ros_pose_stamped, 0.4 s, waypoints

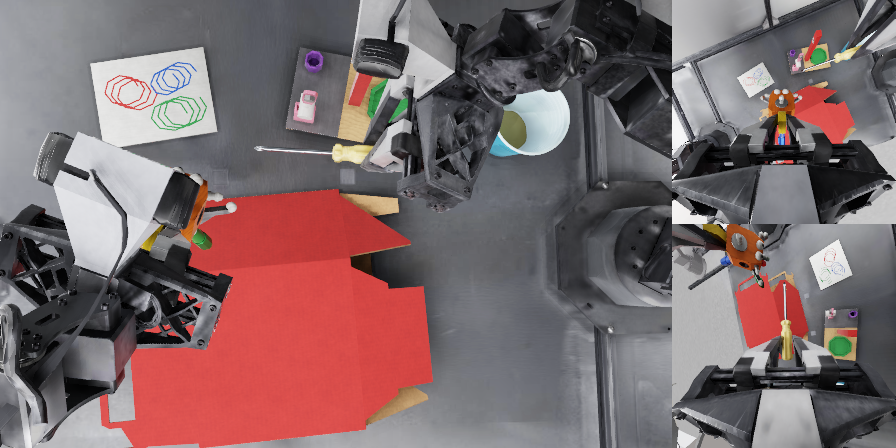R 98 -82 298, -24 52 -82, 92 -15 -36, 18. L 28 99 333, 42 -13 -90, -36 -93 -3, 12. Camera 1 -9 867, 6 -7 -100, -2 -100 7
right_pose: {position: {x: 0.0981, y: -0.0817, z: 0.2975}, orientation: {x: -0.755, y: -0.583, z: -0.070, w: 0.293}}
right_gripper: {position: 0.0175}
left_pose: {position: {x: 0.0276, y: 0.0995, z: 0.3331}, orientation: {x: 0.957, y: -0.181, z: 0.227, w: 0.028}}
left_gripper: {position: 0.0119}

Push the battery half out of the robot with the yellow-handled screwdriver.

right_pose: {position: {x: 0.0644, y: -0.0612, z: 0.3164}, orientation: {x: -0.748, y: -0.581, z: -0.069, w: 0.312}}
right_gripper: {position: 0.0000}
left_pose: {position: {x: 0.0277, y: 0.1002, z: 0.3360}, orientation: {x: 0.976, y: -0.090, z: 0.194, w: 0.048}}
left_gripper: {position: 0.0000}
